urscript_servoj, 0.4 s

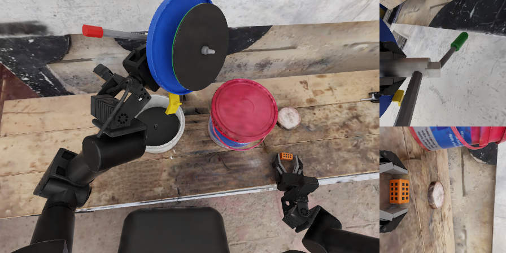R joints 157 -92 -80 -114 -53 -55 -51, 323 -415 16, 95 -12 -28, -13 -99 0, 61. L joints -40 18 -35 -135 140 -46 46, 514 6 418, 80 -60 4, 25 40 88, 30. Camera 151 -4 865, 33 -6 -94, -2 -100 5
servoj([2.7414, -1.6046, -1.3937, -1.9975, -0.9211, -0.9539, -0.8928]) # right
rq_move(110) # right
servoj([-0.7036, 0.3073, -0.6079, -2.3530, 2.4364, -0.8037, 0.8038]) # left
rq_move(183) # left

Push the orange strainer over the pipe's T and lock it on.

servoj([2.7410, -1.6092, -1.3941, -1.9946, -0.9126, -0.9581, -0.9074]) # right
rq_move(184) # right
rq_move(255) # left
